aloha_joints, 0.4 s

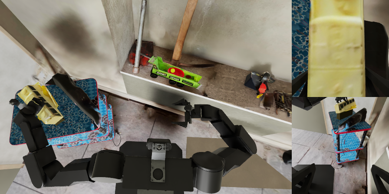R joints -32 51 27 -126 -86 33 54, 276 -97 364, 4 93 -37, 100 -4 2, 99. L joints -17 -64 43 84 77 29 -65, 321 711 284, 62 23 -75, 69 -61 39, 80. Camera 46 52 1170, 37 1 -93, 3 -100 1
[-0.291, -1.122, 0.750, 1.460, 1.340, 0.513, -1.136, 0.80, -0.562, 0.883, 0.471, -2.200, -1.510, 0.579, 0.943, 0.99]

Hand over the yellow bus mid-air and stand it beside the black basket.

[-0.296, -1.097, 0.742, 1.459, 1.339, 0.510, -1.126, 0.46, -0.562, 0.883, 0.471, -2.200, -1.510, 0.579, 0.943, 1.00]
